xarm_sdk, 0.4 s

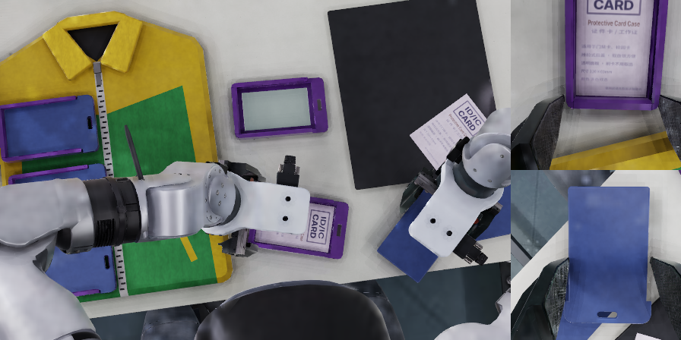R 149 -189 29, -33 33 -89, 71 70 -1, 59. L 185 1 19, -9 -34 -94, -97 26 0, 66. Camera 93 17 987, 15 -2 -99, -14 -99 0
right.set_servo_cartesian([148.8, -189.2, 28.7, -179.3, -27.7, 134.0])
right.set_gripper_position(611)
left.set_servo_cartesian([185.4, 1.0, 18.8, -179.9, -20.3, -104.9])
left.set_gripper_position(684)

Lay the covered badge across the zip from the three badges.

right.set_servo_cartesian([146.6, -160.0, 29.8, -179.5, -27.6, 91.0])
right.set_gripper_position(492)
left.set_servo_cartesian([184.4, 2.9, 16.9, -180.5, -19.9, -104.7])
left.set_gripper_position(533)
